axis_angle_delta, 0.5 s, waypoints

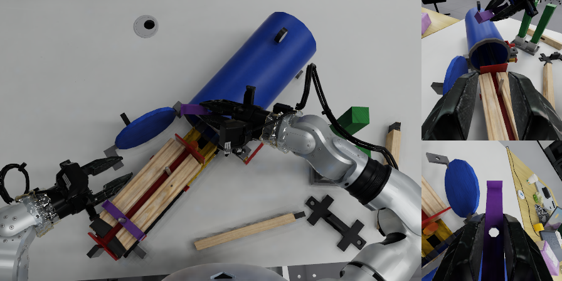R 320 13 218, 38 85 -35, 76 -7 65, 16. L 225 153 224, 49 -80 -34, -84 -55 7, 28. Camera 123 12 839, 23 -1 -97, -4 -100 0

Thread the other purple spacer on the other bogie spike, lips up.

right position: -1.9 2.1 -1.5; rotation: 0.27 0.70 -0.66 23.7; gripper: 0.1
left position: 0.0 0.1 0.1; rotation: -0.18 0.65 -0.74 0.3; gripper: 3.0
